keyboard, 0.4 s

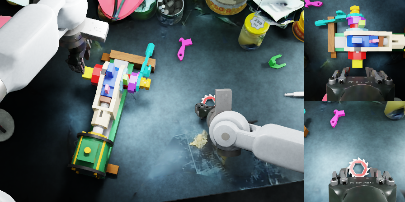R 178 1265 399, -1 86 50, 100 0 1, 59. L -182 1101 458, 2 100 -2, -23 -2 -97, 43. Camera 1278, 0 95 31, 100 0 0

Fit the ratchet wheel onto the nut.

R> d1 r50 s2 x41 L> x1
